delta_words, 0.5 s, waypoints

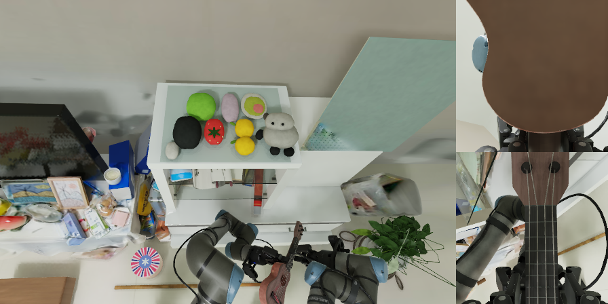R 353 1081 157, -67 70 25, 54 69 -48, 47. L 325 1084 128, 67 -69 -27, 53 70 -48, 33. Camera 1774, 7 86 50, 100 -8 0

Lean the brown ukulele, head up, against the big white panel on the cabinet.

R left 8 down 9 away 2 close 1 L right 0 tipaway 0 close 32
